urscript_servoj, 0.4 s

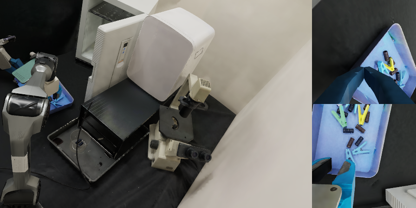R joints 47 106 -88 2 54 88, 329 43 73, 21 23 -95, 98 2 22, 28. L joints 29 87 -48 -43 55 146, 329 276 47, 46 -37 -81, 53 -61 59, 0. Camera -109 -565 900, 71 23 -67, 57 -75 35
servoj([0.8248, 1.8442, -1.5311, 0.0414, 0.9372, 1.5321]) # right
rq_move(208) # right
servoj([0.5103, 1.5183, -0.8380, -0.7510, 0.9540, 2.5446]) # left
rq_move(255) # left

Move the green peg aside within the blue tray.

servoj([0.8523, 1.9618, -1.6910, 0.0828, 0.9755, 1.3144]) # right
servoj([0.5003, 1.5143, -0.8329, -0.7341, 0.9391, 2.5307]) # left
